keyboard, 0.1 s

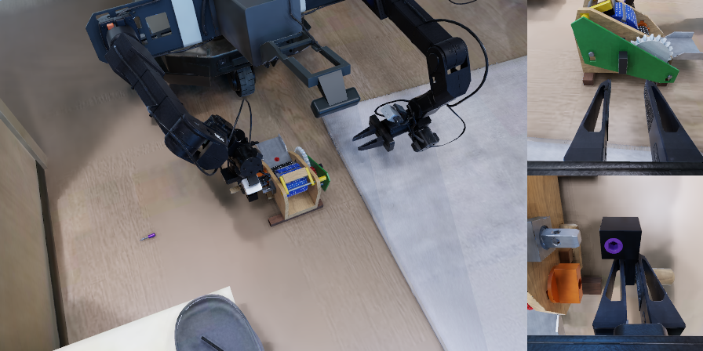R -48 1030 576, 11 96 -24, -92 1 -39, 10. L 274 973 696, -91 17 -38, -38 0 92, 26. Camera 1129, 0 86 52, 100 0 0

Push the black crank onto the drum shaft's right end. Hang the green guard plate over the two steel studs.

R> d2 w2 x10
